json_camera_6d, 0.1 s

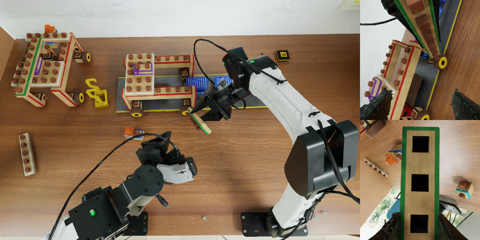R 56 -17 674, -71 44 54, 64 72 26, 31. L -23 62 564, 42 -58 70, 32 81 49, 54. Camera 785, -1 -36 -93
{"right": {"position": [0.056, -0.017, 0.674], "rotation": [0.277, -0.535, 0.798, 0.642, 0.721, 0.260], "gripper": 0.031}, "left": {"position": [-0.023, 0.062, 0.564], "rotation": [0.848, -0.015, -0.530, 0.318, 0.814, 0.486], "gripper": 0.054}}

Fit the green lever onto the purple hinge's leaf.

{"right": {"position": [0.056, -0.018, 0.674], "rotation": [0.274, -0.538, 0.797, 0.643, 0.719, 0.264], "gripper": 0.000}, "left": {"position": [-0.007, 0.070, 0.548], "rotation": [0.700, -0.082, -0.709, 0.504, 0.760, 0.410], "gripper": 0.054}}
